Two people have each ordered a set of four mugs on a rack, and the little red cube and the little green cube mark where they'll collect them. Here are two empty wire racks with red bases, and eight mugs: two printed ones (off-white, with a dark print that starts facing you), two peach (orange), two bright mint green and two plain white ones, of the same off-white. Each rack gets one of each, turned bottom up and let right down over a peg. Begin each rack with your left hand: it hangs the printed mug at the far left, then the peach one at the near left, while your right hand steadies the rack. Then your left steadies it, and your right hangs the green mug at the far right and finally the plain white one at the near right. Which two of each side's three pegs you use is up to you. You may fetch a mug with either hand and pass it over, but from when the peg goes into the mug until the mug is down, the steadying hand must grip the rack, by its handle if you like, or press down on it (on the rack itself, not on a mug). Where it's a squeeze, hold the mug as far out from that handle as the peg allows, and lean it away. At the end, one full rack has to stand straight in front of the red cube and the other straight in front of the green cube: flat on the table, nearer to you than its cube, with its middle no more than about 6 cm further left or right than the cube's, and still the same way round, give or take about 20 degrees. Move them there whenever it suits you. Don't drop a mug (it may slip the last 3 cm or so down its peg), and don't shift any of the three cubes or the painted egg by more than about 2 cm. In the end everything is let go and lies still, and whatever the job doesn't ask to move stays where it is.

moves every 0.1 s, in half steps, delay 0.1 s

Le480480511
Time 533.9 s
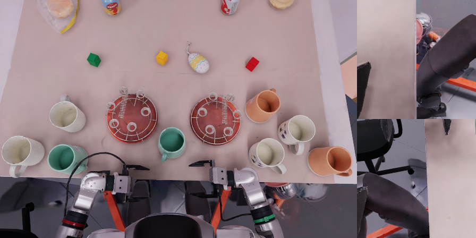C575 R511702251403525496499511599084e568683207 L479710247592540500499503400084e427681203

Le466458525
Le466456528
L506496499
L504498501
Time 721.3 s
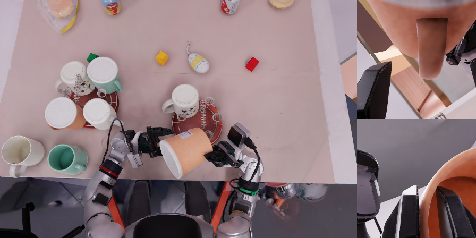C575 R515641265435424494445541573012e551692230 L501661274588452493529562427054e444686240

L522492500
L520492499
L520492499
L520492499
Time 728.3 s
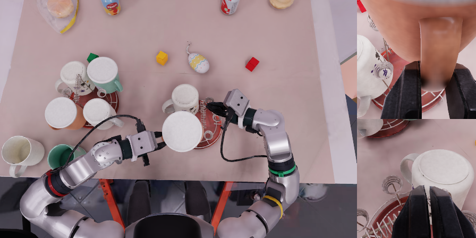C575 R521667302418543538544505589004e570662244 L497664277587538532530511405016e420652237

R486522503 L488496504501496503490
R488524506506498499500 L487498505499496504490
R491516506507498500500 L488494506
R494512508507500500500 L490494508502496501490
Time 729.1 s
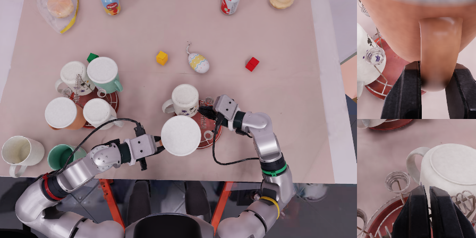C575 R517674302417543536541502591004e568666244 L495666275584544531530509405016e420650235

R498520503 L490494510502496501490
R501520503 L492492512
R503518502 L492492512
R504518501494502498500 L494490513504496498490
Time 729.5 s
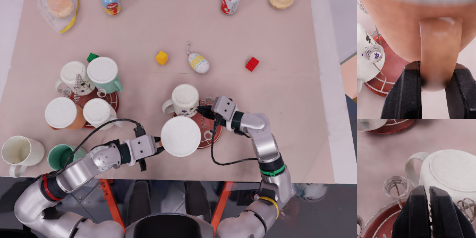C575 R515674302417541537540499591004e568667244 L495666274584546531530509405016e420649235

R504518501492502497500 L494490513504496498490
R506518502492502497500 L495492511
R507518500492504497500 L496496509
R507518500494504498500 L497498505
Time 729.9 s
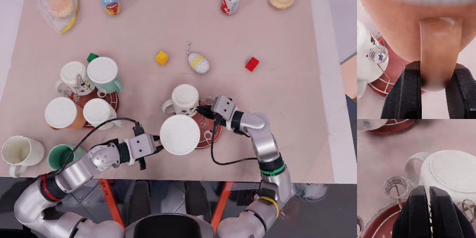C575 R515674302416541537540499592004e568667244 L494665275584545532531510405016e420649235

R507518500494504498500
R507518500492504497500
R507518500492504497500
R507518500492504497500
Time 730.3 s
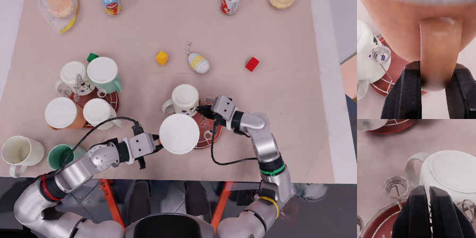C575 R515674302416541537540498592004e568667244 L494665276583544533531510406016e420649235

R507518500492504497500 L500506500
R507518500492504497500 L500512500
R507518500492504497500 L500516500
R507518500492504497500 L503516499
R507518500492504497500 L504514498
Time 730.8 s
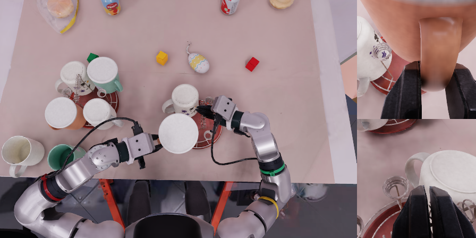C575 R515674302416541537540499592004e568667244 L493666276583544533532510406016e419650234

R507518500492504497500 L504514498501500498490
R507518500492504497500 L502516497
R507518500492504497500 L504516498
R507518500492504497500 L504516498
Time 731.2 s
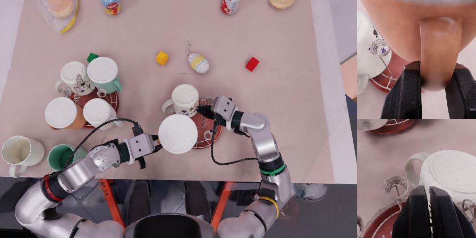C575 R515674302416541537540499592004e568667244 L493669276583544534533510406016e419651234

R507518500492504497500 L504516498501502498490
R507518500492504497500 L502518497
R507518500492504497500 L505512496
R507518500492504497500 L508512496
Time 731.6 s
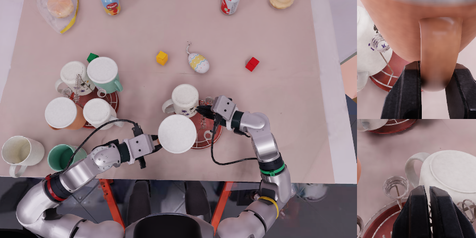C575 R515674302416541537540499592004e568667244 L493672277583543535534511406016e419653233

R507518500492504497500 L508514496
R507518500492504497500 L507518497501502498490
R507518500492504497500 L507518497
R507518500492504497500 L507516497
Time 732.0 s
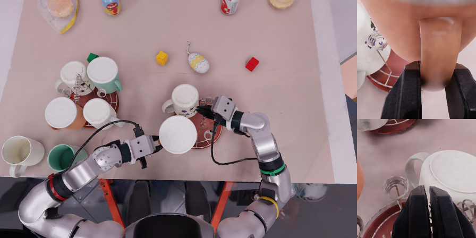C575 R515674302416541537540499592004e568667244 L494674277584543535533511406016e419655233

R507518500492504497500 L506514499
R507518500492504497500 L506514499
R507518500492504497500 L507514497
R507518500492504497500 L508516496
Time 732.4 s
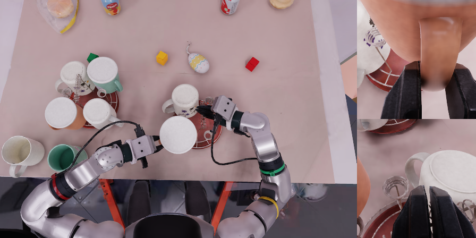C575 R515674302416541537540499592004e568667244 L494676278584542535533512406016e419656233

R507518500492504497500 L508516498
R507518500492504497500 L508516498
R507518500492504497500 L508516498
R507518500492504497500 L509516497
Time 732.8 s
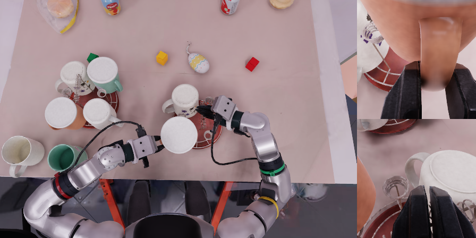C575 R515674302416541537540499592004e568667244 L495679278584542535533511406016e420658234

R507518500492504497500 L509514497
R507518500492504497500 L508514496498502503490
R507518500492504497500 L508516496495502504490
R507518500492504497500 L508518496494502505490
